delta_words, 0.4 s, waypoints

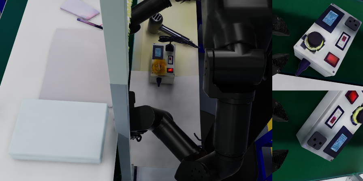R -190 1293 826, -32 79 -52, -92 -39 -3, 58. L -99 1270 574, -39 88 25, 92 37 13, 37. Camera 1347, 0 85 52, 100 0 0

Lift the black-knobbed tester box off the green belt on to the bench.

R left 5 down 10 near 43 tipaway 0 close 1 L left 10 down 27 away 16 tipaway 0 close 1
